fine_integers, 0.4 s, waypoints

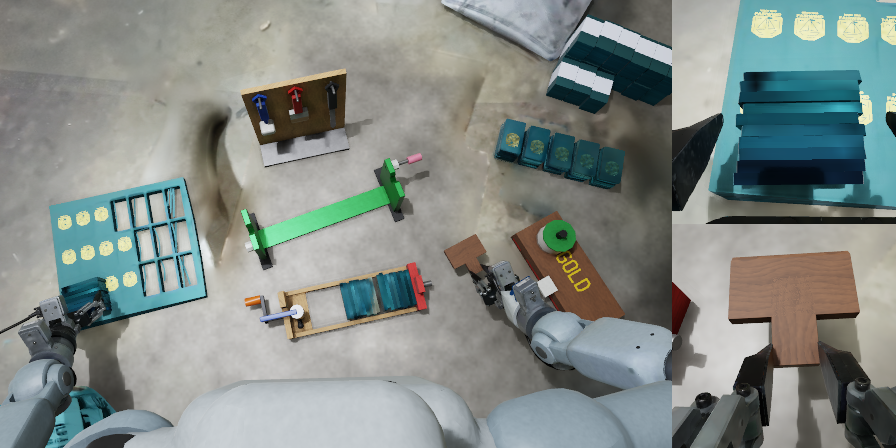R 297 -351 82, 55 27 -79, 44 -90 0, 30. L 258 583 89, 62 18 -76, 29 -96 1, 100. Camera 126 -12 1329, 23 -1 -97, -3 -100 0
29732,-35138,8207,-27640,-6441,-9561,2966,25812,58328,8930,-28335,-4168,-10417,10021

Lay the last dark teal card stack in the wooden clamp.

29713,-35138,8199,-27645,-6433,-9568,0,25912,58529,5910,-28333,-4132,-10395,10140
